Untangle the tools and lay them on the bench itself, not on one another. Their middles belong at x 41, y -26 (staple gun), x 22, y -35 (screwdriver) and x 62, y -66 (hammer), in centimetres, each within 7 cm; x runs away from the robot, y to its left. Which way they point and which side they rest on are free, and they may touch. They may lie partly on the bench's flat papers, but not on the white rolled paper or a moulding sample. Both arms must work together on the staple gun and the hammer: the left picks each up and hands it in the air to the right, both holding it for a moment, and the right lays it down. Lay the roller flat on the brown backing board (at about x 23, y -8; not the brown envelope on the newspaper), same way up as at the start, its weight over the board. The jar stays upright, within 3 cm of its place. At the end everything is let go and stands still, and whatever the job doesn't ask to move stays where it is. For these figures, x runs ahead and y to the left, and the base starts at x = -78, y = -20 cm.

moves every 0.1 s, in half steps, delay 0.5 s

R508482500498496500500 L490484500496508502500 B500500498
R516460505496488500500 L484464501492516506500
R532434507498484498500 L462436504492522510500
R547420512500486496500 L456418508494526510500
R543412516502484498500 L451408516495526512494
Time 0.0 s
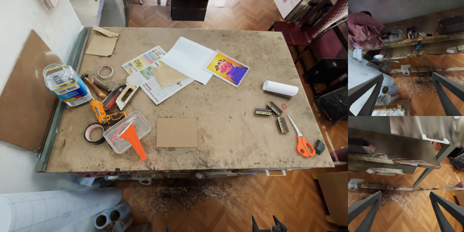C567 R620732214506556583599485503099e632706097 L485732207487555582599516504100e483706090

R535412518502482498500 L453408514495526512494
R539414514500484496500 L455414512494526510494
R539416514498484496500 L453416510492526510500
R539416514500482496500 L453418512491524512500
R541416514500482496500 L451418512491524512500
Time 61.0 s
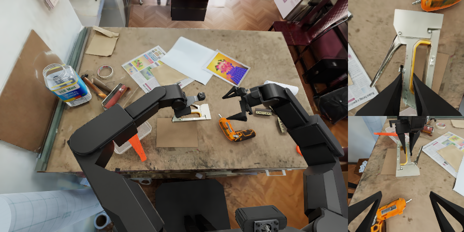C567 R561656328423564497496501600099e653644283 L520669329531595505522498403021e445608279

L512474505504502496490
L512474505504502496490
L512474505504502496490
L512474505504502496490
L512478505
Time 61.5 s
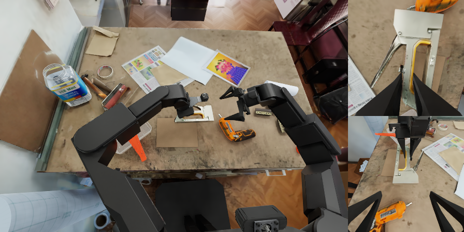C567 R558656328423564495494500600099e651644284 L523669328533595502519496402021e447609281

L508482505
L504486504
L500488504
L500492502
L500496500
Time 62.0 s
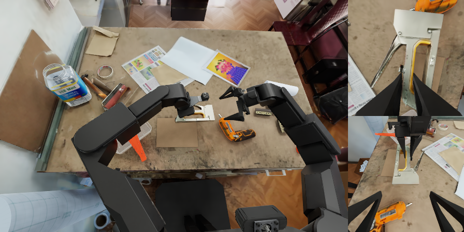C567 R558657328423564495494501600099e651644284 L523668328534594503519496402021e447609281

hold
hold
R488508497504500500500
R478518497
R467526490504498502500
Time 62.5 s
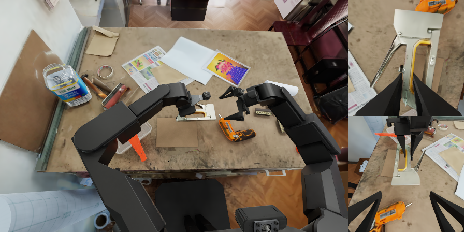C567 R558656328423564495494501600099e650644285 L524666328534594504518497402021e447608281

R469532488
R475526486
R481518491500500502500
R482514493
R485518489
R491514491
R491512491
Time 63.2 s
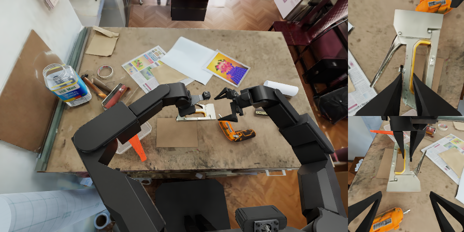C567 R553661329424565498494497600099e647647286 L524666328534594504518497402021e447608281

R490514493
R486516493
R488516493
R494512494
R498510494
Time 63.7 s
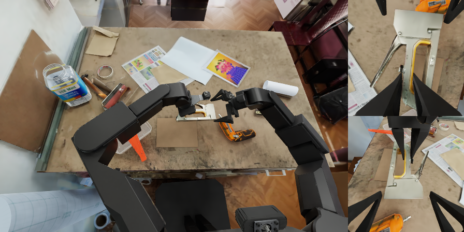C567 R549663329424565498495496600099e645649286 L524666328534594504518497402021e447608281

R500508494
R500508496
R500508496
R500506496
R500502498500500500460
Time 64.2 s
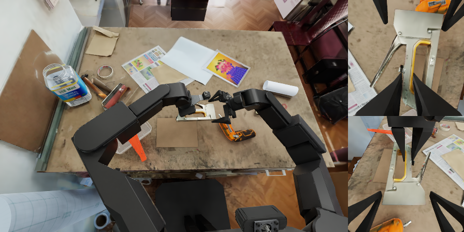C567 R547664328423564498494496600099e644650287 L524666328534594504518497402021e447608281

R500500500500500500460
R500498498500500500460
R500498500500500500460
R500498500500500500460
R500498500500500500460
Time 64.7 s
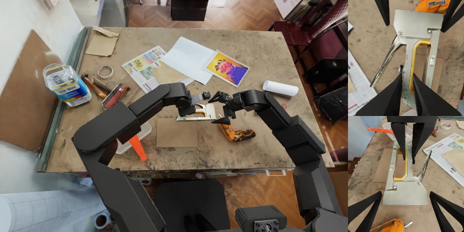C567 R547666328423564498494497600093e644651286 L524666328534594504518497402021e447608281

hold
hold
hold
hold
hold
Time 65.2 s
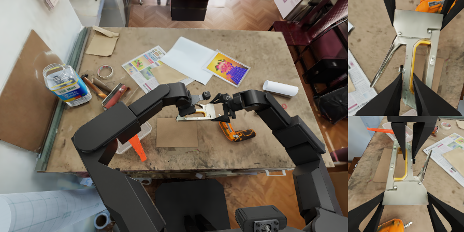C567 R547666328423564498494497600079e644651286 L524666328534594504519497402021e447608281

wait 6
L498500500500500500515
L498500500500500500515
L500500500500500500514
R498496500 L496510498
L496516496
R500494500 L496514496
R500494500 L498510496
R500494500 L490488497
R500494500 L484468497
R513500515500502502490 L468454502502496500500
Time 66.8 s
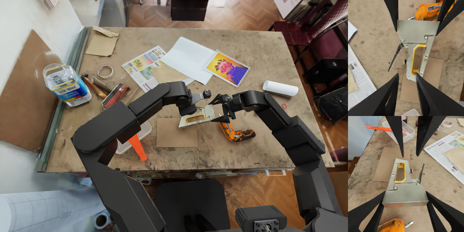C567 R547667328424565498494497600079e644652286 L525664329535593505518498402034e447607281

R526508528500506502490 L451442511506492500500
R543518547498512500490 L435466516506486500505
R556526556498514498490 L432488522508482501505
R560530558496516498490 L428502521508480501507
R560532560494516496490 L426504521508480501505
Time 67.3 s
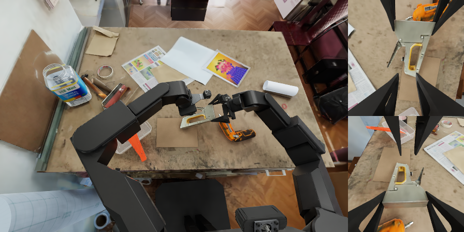C567 R547667327424565497494497600079e644652286 L524662328535594503518496402034e446606280

R562534558494516496490 L426506521508480501507
R566536563496518494490 L426508521508480501505
R568532565496518494490 L426510521506480502507
R568530563496516496490 L422512521506480502505
R562532560496516496490 L422514525506478500507
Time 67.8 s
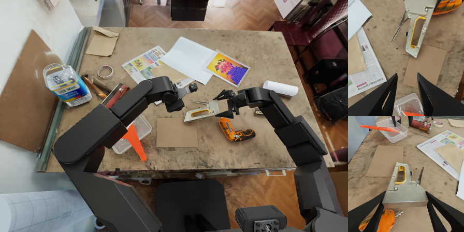C567 R555669336422562501499497600079e645651285 L509657332533594512530501405041e438603273

R558540556496516496490 L420516523506476500505
R540556539496512496490 L418516523506478500507
R521564521496508496490 L422514521506478500505
R510562507496504496490 L418514523506478502506
R506558498494502498490 L420514521506478500500e480524477
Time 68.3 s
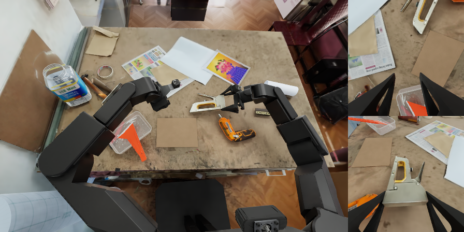C567 R566676347422562507507499600079e646651285 L493658337529593523544508410051e431604266

R506544496494502498490 L418514523506478500507e481524477
R504528498494502496490 L418516521506478500505
R504520496496500496490 L416514523506476502507
R502518496 L418512521506476500505
R502520498496500496490 L418514521506478500507
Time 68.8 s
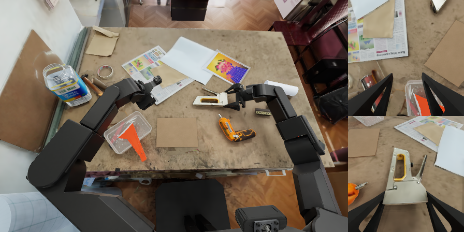C567 R572684355423562512514497599079e644652285 L475660342524591533558514420060e426606260

R502518498496500496490 L417516519506478502500
R502514498496500496522 L415514518506476502506
R502508496498500498522 L415516518506476500500
R502506498500500498520 L415518518506478500505
R502504498 L415522518504478502500e496524496
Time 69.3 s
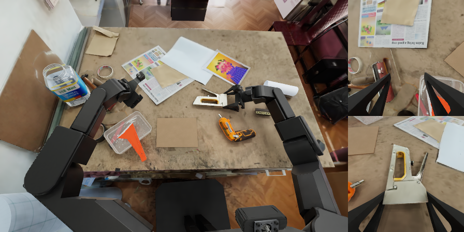C567 R573687355423562512514499599079e644653285 L459662348518589542570518431069e423609256

R512490497 L419532517504478502505e498528500
R520474495 L431544515504482498500
R530454496 L449556509500490502500
R538446499 L466560506498494502500
R526454504 L490546505
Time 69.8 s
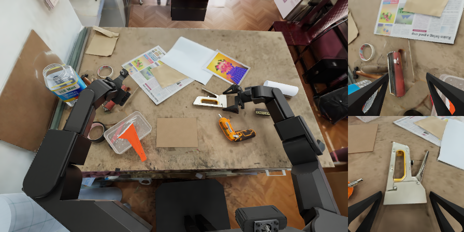C567 R573688355423563511514499599099e644653285 L442665354509586550580523445077e422611255

R520454503 L500528502
R518462497 L502512500
R524460500 L498512498
R520462503 L498512498
R514468503 L498512498
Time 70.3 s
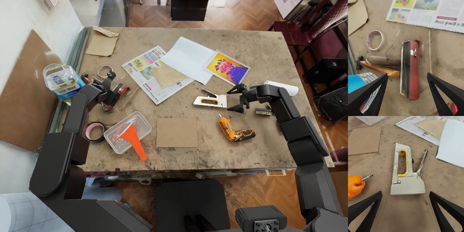C567 R578683353424564510514502599099e647651284 L428673356504584554586524455080e422615255

R510474501 L500510498
R512474501 L500508500
R514472501 L502504500
R512472501
R512472503
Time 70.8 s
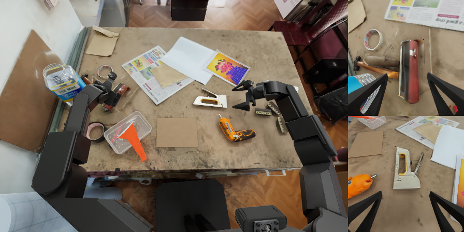C567 R582676353424564510514501599099e651647283 L429674357504585553586524455080e423616256

R510476501
R506482502
R504486502
R504488502
R504488502
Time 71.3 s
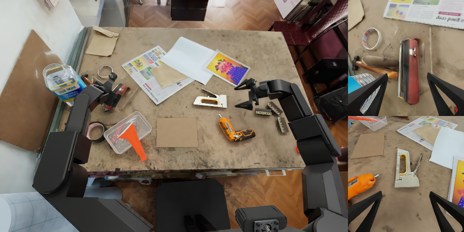C567 R583673352424564510514501599099e652645283 L428676357504585553586524455080e423616256

R504488502
R504488502
R502492500
hold
hold
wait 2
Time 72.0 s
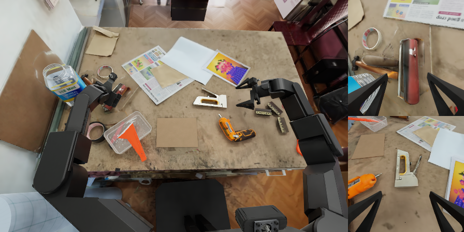C567 R584671353424564511514500599099e653643283 L428676357504585553586524455080e423617256

L498518500502502500500
L496532498504504500500
L496532494
L490526497
L490516503
L492520503
L498516502
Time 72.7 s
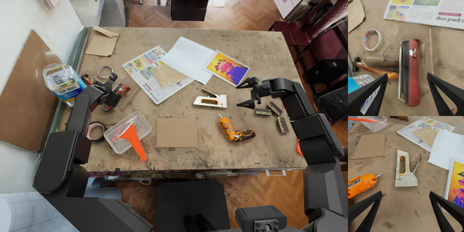C567 R584671352424564511514500599099e653643283 L429676357504584554585525454080e423617256

L498512504
L496510504
L496516504
L498518504
L498512504
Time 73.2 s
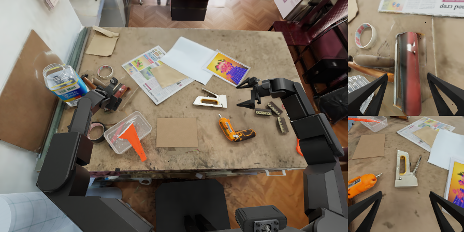C567 R584671352424564511514500599099e653643283 L427683356505584554585525453080e424619257

L498504502
hold
hold
hold
L498498502502500500460
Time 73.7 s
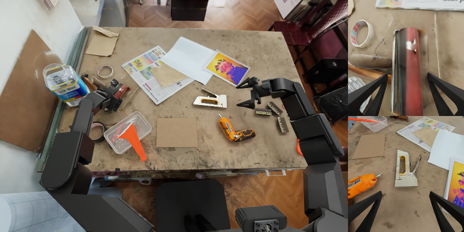C567 R584671352424564511514500599099e653643283 L427687357505584554585525453080e424621258

L498500502502500500460
L498500500500500500460
L500500500500500500460
L500500500500500500460
L500500500500500500460
hold
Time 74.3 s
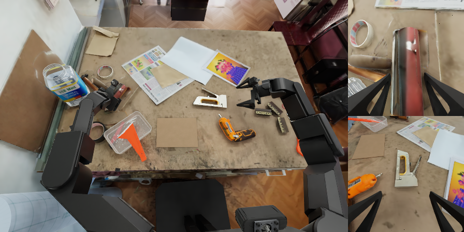C567 R585671352424564511514500599099e653643283 L427687357505584554585526453067e425621259

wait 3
L500480500
L500460500
L500432502
L506408506
L505388508508500497490
L507376510512498497490
L526386502514498497490
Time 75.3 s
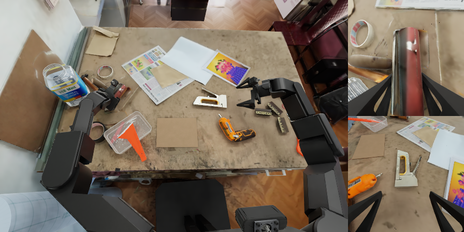C567 R585671352424564511514500599099e653643283 L427687357504584554585526453054e424620258

L547398491514500495490
L567422480512504495490
L576434479512504497490
L580444475510504497490e482504469
L580452471510504495490e484508471
